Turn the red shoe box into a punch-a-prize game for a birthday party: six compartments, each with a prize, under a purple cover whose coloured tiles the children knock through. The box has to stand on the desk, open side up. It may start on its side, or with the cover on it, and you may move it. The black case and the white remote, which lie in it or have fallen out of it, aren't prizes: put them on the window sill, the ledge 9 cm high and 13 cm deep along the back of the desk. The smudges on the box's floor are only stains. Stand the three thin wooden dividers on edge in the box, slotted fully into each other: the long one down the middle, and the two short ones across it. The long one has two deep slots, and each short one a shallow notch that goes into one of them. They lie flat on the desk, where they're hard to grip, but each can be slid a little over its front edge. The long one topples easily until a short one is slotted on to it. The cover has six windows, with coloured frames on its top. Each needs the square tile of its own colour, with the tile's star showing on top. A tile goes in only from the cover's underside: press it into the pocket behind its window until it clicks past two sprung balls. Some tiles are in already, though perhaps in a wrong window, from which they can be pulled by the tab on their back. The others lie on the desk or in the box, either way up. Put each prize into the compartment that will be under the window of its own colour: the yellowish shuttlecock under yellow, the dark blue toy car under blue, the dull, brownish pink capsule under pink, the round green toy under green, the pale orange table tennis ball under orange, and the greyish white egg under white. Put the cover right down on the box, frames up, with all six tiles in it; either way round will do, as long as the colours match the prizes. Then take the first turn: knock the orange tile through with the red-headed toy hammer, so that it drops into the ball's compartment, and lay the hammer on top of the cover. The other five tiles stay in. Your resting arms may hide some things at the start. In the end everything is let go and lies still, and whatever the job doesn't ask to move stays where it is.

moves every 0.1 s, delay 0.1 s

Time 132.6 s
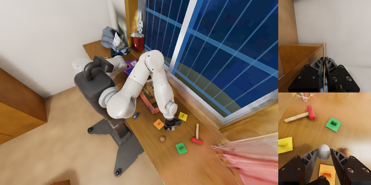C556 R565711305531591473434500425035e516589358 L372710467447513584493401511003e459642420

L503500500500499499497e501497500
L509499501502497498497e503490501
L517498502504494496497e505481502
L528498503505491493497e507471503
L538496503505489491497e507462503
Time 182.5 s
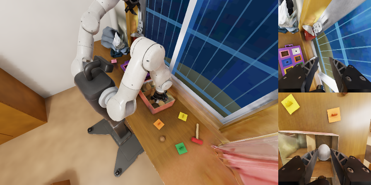C556 R538695360499600500413500451035e508563336 L499582508549572549576437517032e424571425

R501505503
R501511505
R500515506
R500515505
R501514505
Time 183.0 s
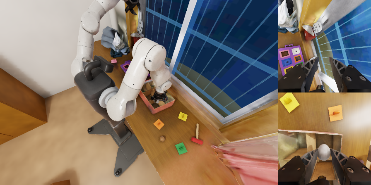C556 R539699361500600500413500451035e510565338 L499582508549572549576437517032e424571425

R500514503
R500515501
R499516500
R499516500
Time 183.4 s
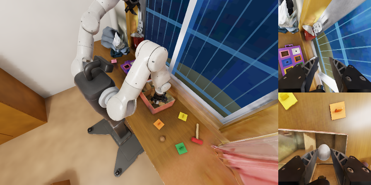C556 R539704362500600500413500451035e513569341 L499582508549572549576437517032e424571425

R499515500
R499515500
R499516501
R498516501
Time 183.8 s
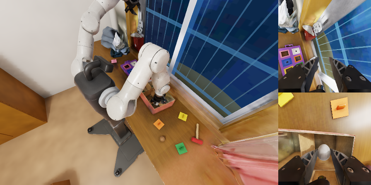C556 R539711362500600500413500451035e517573344 L499582508549572549576437517032e424571425

R498510500
R499510500
R500513501
R499516500
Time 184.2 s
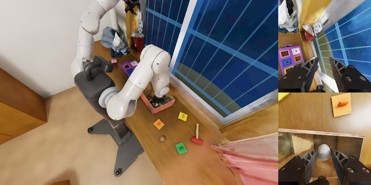C556 R539715362500600500413500451035e519577346 L499582508549572549576437517032e424571425

R499516500
R499516500
R499510501
R499504500500501500514
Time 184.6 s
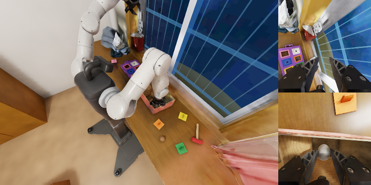C556 R539720362500600499413500451035e521581348 L499582508549572549576437517032e424571425

R499501501501501500506
hold
hold
hold
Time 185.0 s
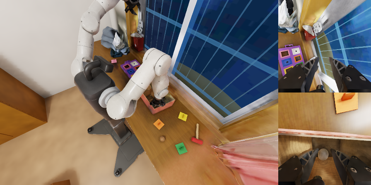C556 R539721363500600500413500451041e521581348 L499582508549572549576437517032e424571425

hold
hold
R500494499
R500488500
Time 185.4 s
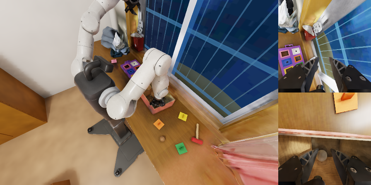C556 R539721362500600500413500451041e521581347 L499582508549572549576437517032e424571425

R501484500
R501487499
R501487499
R501486499
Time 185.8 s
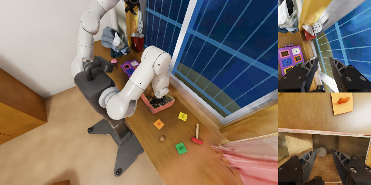C556 R539716363499600501412500452041e519577345 L499582508549572549576437517032e424571425

R502484500
R502484499
R502484499
R502489499
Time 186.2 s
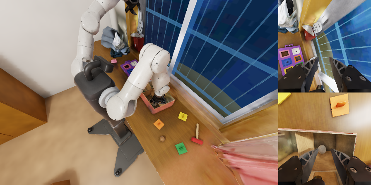C556 R539709363499600501412500452041e516572343 L499582508549572549576437517032e424571425

R502489500
R501487499
R501484499
R501484499
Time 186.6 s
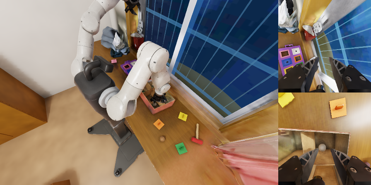C556 R539705363499600501412500452041e514569341 L499582508549572549576437517032e424571425

R502484499
R502484499
R502484499
R502484499
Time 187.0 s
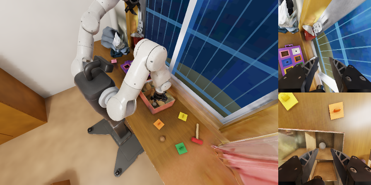C556 R539699363499600501412500452041e511566338 L499582508549572549576437517032e424571425

R502489499
R501495499
hold
hold
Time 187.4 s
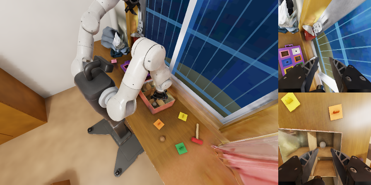C556 R539696363500600501412500452041e509563336 L499582508549572549576437517032e424571425

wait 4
R506498485498502499500e500498495
R514494453496508499500e502492481
R514492430496513500500e503488469
R506494440497512501500e502490472
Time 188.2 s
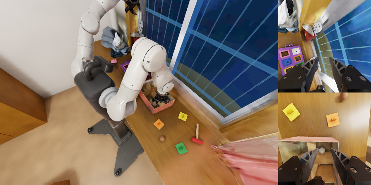C556 R542694350501600497410499457041e509562333 L499582508549572549576437517032e424571425

R500497472499506501500e501495486
R500499495
hold
hold
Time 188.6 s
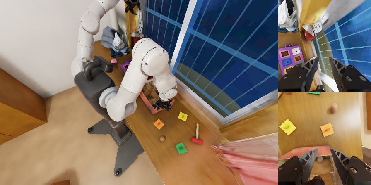C556 R543693339499600495407498464041e511560326 L499582508549572549576437517032e424571425

hold
R504504492500502499500e506502496
R515515468499509498500e519507488
R520529434496517497500e535516478
R515538406492522498500e543523470
R500540394490523499500e541527467
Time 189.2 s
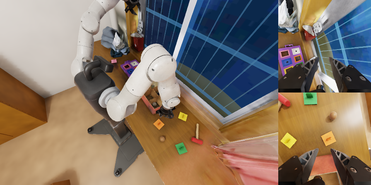C556 R550701322502600492402501479041e519564320 L499582508549572549576437517032e424571425

R489534402489519500500e533526471
R485522432491512501500e521519480
R491509471496505500500e508508492
R498502494
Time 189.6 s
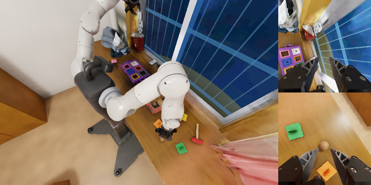C556 R547712290500598479400500501041e530572310 L499582508549572549576437517032e424571425

hold
hold
hold
R500506499500500500519
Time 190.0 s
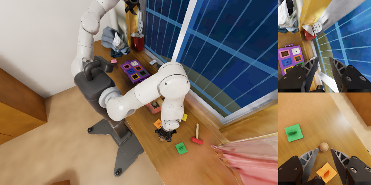C556 R547712289500598479400500501041e531573310 L499582508549572549576437517032e424571425

R500512499500500500519
R501515500500500500511
R502515500
R502515500
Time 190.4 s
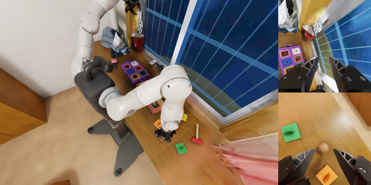C556 R546717289500598479400500501059e534576309 L499582508549572549576437517032e424571425

R502510500
R501510500
R502512500
R501515500
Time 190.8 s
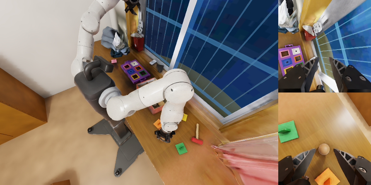C556 R546722289500598479400500501059e537581308 L499582508549572549576437517032e424571425

R501515500
R501515500
R501511500
R502505500500500500460
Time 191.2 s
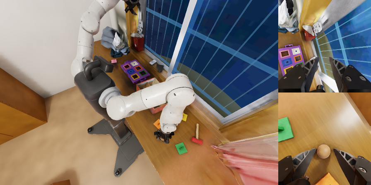C556 R546727289500598479400500501059e540585308 L499582508549572549576437517032e424571425

R502501500500500500460
R501500500500500500460
R501500500500500500464
R501500500500500500464
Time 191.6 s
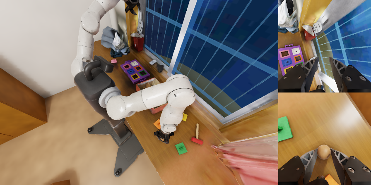C556 R547728289500598479400500501037e540586308 L499582508549572549576437517032e424571425

R501500500500500500464
R501495500
R501491500
R500487501
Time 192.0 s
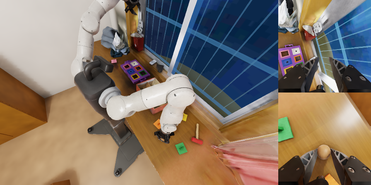C556 R547726289500598479400500501037e540585308 L499582508549572549576437517032e424571425

R500485501
R500485501
R500485500
R499485500
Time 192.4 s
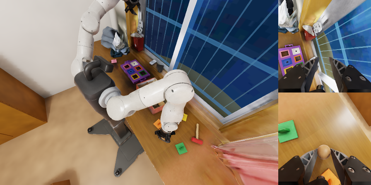C556 R547720289500598479400500501037e536580309 L499582508549572549576437517032e424571425

R500484500
R500484500
R500491500
R500491500
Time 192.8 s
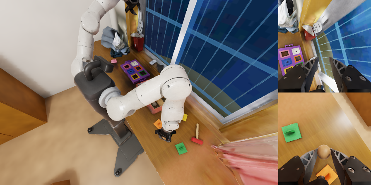C556 R547715289500598479400500501037e533575310 L499582508549572549576437517032e424571425

R499488500
R500485501
R500485501
R500484500
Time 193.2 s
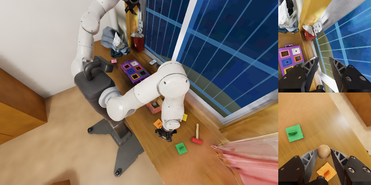C556 R547711289500598479400500501037e529571310 L499582508549572549576437517032e424571425

R500484500
R500485500
R500485500
R500490500
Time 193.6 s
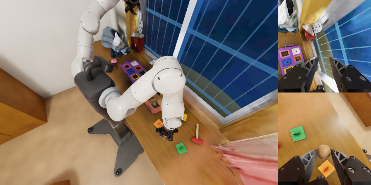C556 R547705289500598479400500501037e525567311 L499582508549572549576437517032e424571425

R500496500
hold
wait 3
R503499505e499499501
R510497517501497499490e497498506
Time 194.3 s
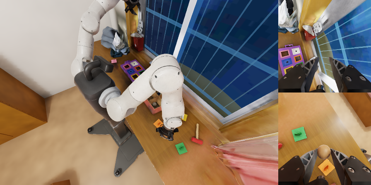C556 R547703289499598479400500501037e522565312 L499582508549572549576437517032e424571425

R521493536502494497490e494496512
R526489553503492496490e490495518
R526486570504489495490e487494523
R520483585505487496490e484494526
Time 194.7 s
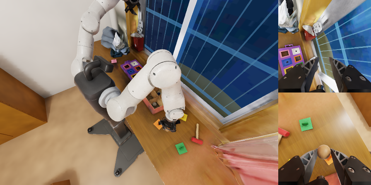C556 R554699305505598482400504493037e520564317 L499582508549572549576437517032e424571425

R509482596506486498490e482495528
R495482603506485499490e480496530
R479484603506484501490e479498529
R463486598506484503490e479499528
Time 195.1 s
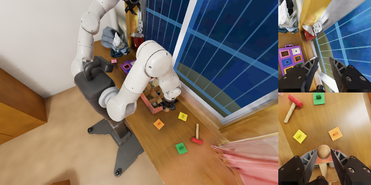C556 R555692343509599491404507475037e512562328 L499582508549572549576437517032e424571425

R453489588505485504490e479500525
R447491575504486505490e481501522
R449493559503489506490e484502518
R457496542502492505490e488502513
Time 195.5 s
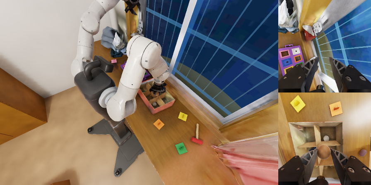C556 R536688376504600499410503457037e504561337 L499582508549572549576437517032e424571425

R473498525501495503490e493502508
R489499511e498501504
R498500504
hold
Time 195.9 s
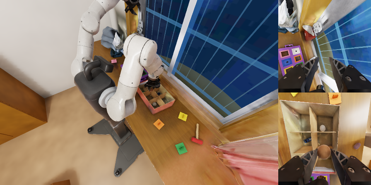C556 R527687384500600500413500451037e501562341 L499582508549572549576437517032e424571425

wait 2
R500506501
R501512500
R500515499
R500515498
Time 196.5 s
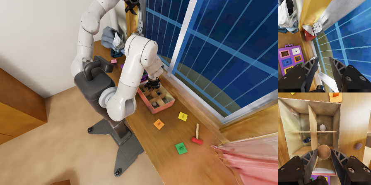C556 R527690385500600500413500451037e503563342 L499582508549572549576437517032e424571425

R500515498
R500515498
R500515498
R501515499
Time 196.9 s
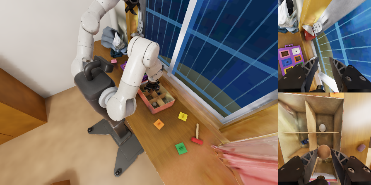C556 R526696384500600500413500451037e505566345 L499582508549572549576437517032e424571425

R501515499
R501515499
R500515500
R500516500
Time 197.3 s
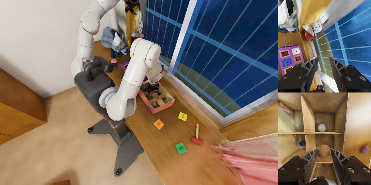C556 R527702384500600500413500451037e507570348 L499582508549572549576437517032e424571425

R500516500
R501515500
R501515500
R501515500
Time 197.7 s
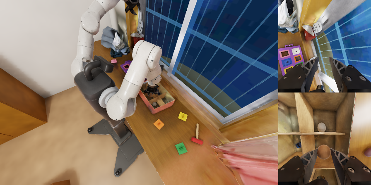C556 R527708384500600500413500451037e510574351 L499582508549572549576437517032e424571425

R500515500
R500515500
R500510500
R501510500
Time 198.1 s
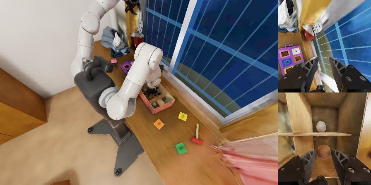C556 R526713384500600500413500451037e512578353 L499582508549572549576437517032e424571425

R502513501
R501515500
R500515500
R500515500
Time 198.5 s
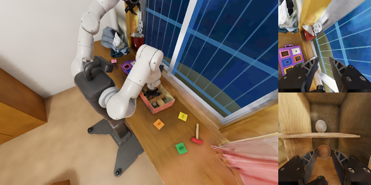C556 R527719384500600500413500451037e513582355 L499582508549572549576437517032e424571425

R500510500
R501504500500500500514
R502500501500500500506
R501500501500500500505
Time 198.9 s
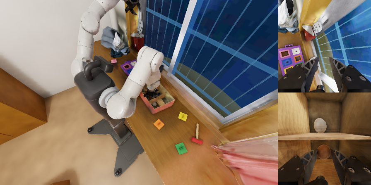C556 R526721384500600500413500451041e514584356 L499582508549572549576437517032e424571425

hold
hold
hold
hold
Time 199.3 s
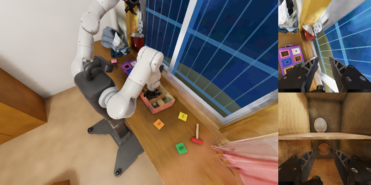C556 R527721384500600500413500451043e514583356 L499582508549572549576437517032e424571425

R501494500
R501488500
R500484500
R499487499
R499487499
